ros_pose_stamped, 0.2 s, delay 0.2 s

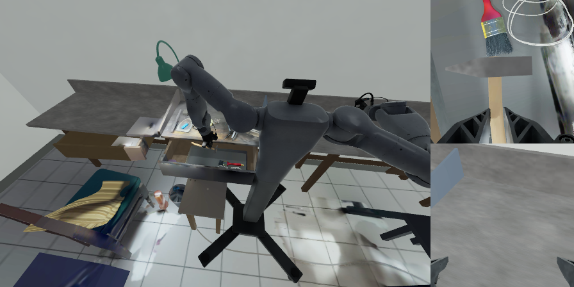R 350 -408 261, 76 30 -57, 35 -93 -2, 82. L 192 368 12, 6 -19 -98, -97 23 -11, 10. Camera -533 233 810, 69 9 -72, 13 -99 0
right_pose: {position: {x: 0.3502, y: -0.4076, z: 0.2607}, orientation: {x: -0.872, y: -0.154, z: -0.454, w: 0.093}}
right_gripper: {position: 0.0820}
left_pose: {position: {x: 0.1923, y: 0.3681, z: 0.0122}, orientation: {x: 0.615, y: -0.782, z: 0.095, w: 0.034}}
left_gripper: {position: 0.0104}

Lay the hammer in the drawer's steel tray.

left_pose: {position: {x: 0.1929, y: 0.3658, z: -0.0873}, orientation: {x: 0.621, y: -0.777, z: 0.099, w: 0.040}}
left_gripper: {position: 0.0000}
